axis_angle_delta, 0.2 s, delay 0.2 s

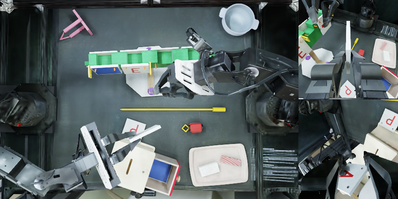R 43 -31 326, -17 73 -66, -19 -68 -71, 31. L -70 34 329, 35 -77 -53, -91 -42 2, 7. Camera 4 -9 862, 4 1 -100, 0 -100 -1

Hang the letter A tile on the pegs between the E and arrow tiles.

right position: -3.8 -2.0 -0.4; rotation: -0.24 0.82 -0.53 30.2; gripper: 3.2
left position: 0.0 0.0 0.6; rotation: -0.97 0.00 -0.23 0.7; gripper: 0.0
